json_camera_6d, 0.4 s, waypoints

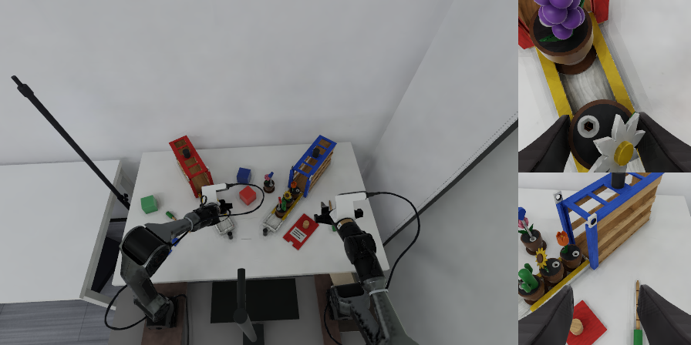R 232 107 894, -9 -36 93, 99 -12 5, 45. L -177 139 1095, -9 2 100, 98 -17 9, 45. Camera 1032, -2 -56 -83
{"right": {"position": [0.232, 0.107, 0.894], "rotation": [-0.089, -0.925, -0.369, 0.992, -0.115, 0.050], "gripper": 0.045}, "left": {"position": [-0.177, 0.139, 1.095], "rotation": [-0.174, -0.985, 0.006, 0.980, -0.173, 0.093], "gripper": 0.045}}

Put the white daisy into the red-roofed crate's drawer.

{"right": {"position": [0.232, 0.107, 0.894], "rotation": [-0.089, -0.925, -0.369, 0.992, -0.115, 0.050], "gripper": 0.045}, "left": {"position": [-0.177, 0.141, 1.095], "rotation": [-0.176, -0.984, 0.006, 0.980, -0.175, 0.093], "gripper": 0.065}}
